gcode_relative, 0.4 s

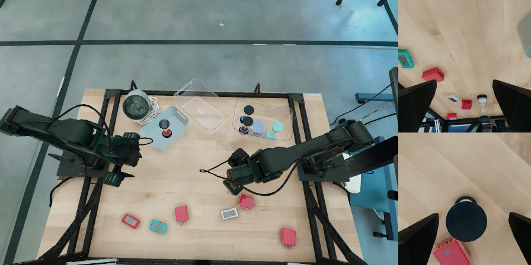R -60 -135 132, 20 18 -96, 66 -75 0, 65. L -53 251 174, -10 -41 -90, 97 -25 0, 69. Camera -262 24 935, 41 0 -91, 2 -100 1

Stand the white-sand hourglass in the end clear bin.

T1 G91 G1 X-9.9 Y2.0 Z-33.7 A-0.9 B0.5 C0.8 S65.9
T2 G91 G1 X0.0 Y0.0 Z0.0 A0.0 B0.0 C0.0 S69.8
